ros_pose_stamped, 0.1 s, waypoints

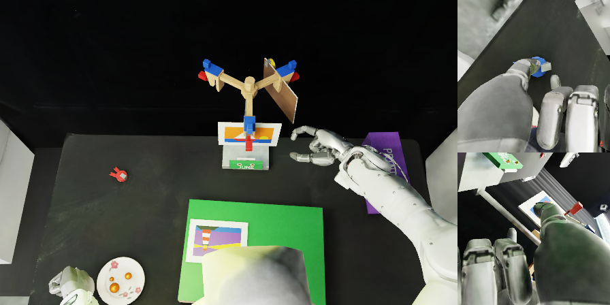R 594 -129 178, 4 84 -55, -99 10 9, 45, tips -52 -70 200, -47 -123 200, -22 -77 99, -1 -79 92, 17 -86 81. L 207 492 43, -5 64 -77, 100 7 0, 28, tips -45 80 196, -44 116 196, -20 76 100, 0 78 94, 19 84 83. Camera 49 44 1232, 45 1 -90, 2 -100 -1
right_pose: {position: {x: 0.5941, y: -0.1286, z: 0.1776}, orientation: {x: -0.572, y: 0.668, z: 0.349, w: 0.325}}
right_gripper: {position: 0.0454}
right_thumb: {thumb_x: -0.0516, thumb_y: -0.0701, thumb_z: 0.2002}
right_index: {index_x: -0.0468, index_y: -0.1228, index_z: 0.1999}
right_middle: {middle_x: -0.0216, middle_y: -0.0770, middle_z: 0.0995}
right_ring: {ring_x: -0.0012, ring_y: -0.0793, ring_z: 0.0920}
right_little: {little_x: 0.0166, little_y: -0.0856, little_z: 0.0807}
left_pose: {position: {x: 0.2069, y: 0.4920, z: 0.0433}, orientation: {x: -0.642, y: -0.687, z: -0.231, w: 0.250}}
left_gripper: {position: 0.0277}
left_thumb: {thumb_x: -0.0451, thumb_y: 0.0802, thumb_z: 0.1956}
left_index: {index_x: -0.0437, index_y: 0.1155, index_z: 0.1962}
left_middle: {middle_x: -0.0203, middle_y: 0.0758, middle_z: 0.1000}
left_ring: {ring_x: -0.0001, ring_y: 0.0775, ring_z: 0.0939}
left_little: {little_x: 0.0188, little_y: 0.0844, little_z: 0.0831}

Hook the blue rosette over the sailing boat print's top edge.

right_pose: {position: {x: 0.5943, y: -0.1284, z: 0.1778}, orientation: {x: -0.572, y: 0.667, z: 0.345, w: 0.330}}
right_gripper: {position: 0.0476}
right_thumb: {thumb_x: -0.0513, thumb_y: -0.0706, thumb_z: 0.2001}
right_index: {index_x: -0.0465, index_y: -0.1221, index_z: 0.1998}
left_pose: {position: {x: 0.2061, y: 0.4948, z: 0.0392}, orientation: {x: -0.637, y: -0.692, z: -0.229, w: 0.252}}
left_gripper: {position: 0.0492}
left_thumb: {thumb_x: -0.0496, thumb_y: 0.0715, thumb_z: 0.1981}
left_index: {index_x: -0.0480, index_y: 0.1259, index_z: 0.1989}
left_middle: {middle_x: -0.0204, middle_y: 0.0760, middle_z: 0.0999}
left_ring: {ring_x: -0.0001, ring_y: 0.0775, ring_z: 0.0938}
left_little: {little_x: 0.0187, little_y: 0.0845, little_z: 0.0830}
